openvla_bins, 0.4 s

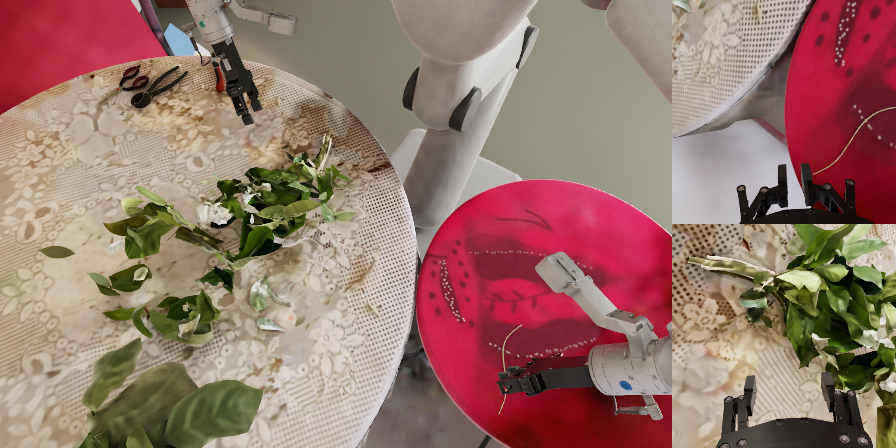R -163 -221 888, 30 79 54, -10 59 -80, 61. L 252 217 659, -49 33 81, 80 -20 57, 13. Camera 801, -6 -49 -87

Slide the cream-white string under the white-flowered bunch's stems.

152 128 139 136 79 95 217 130 142 137 112 171 151 44
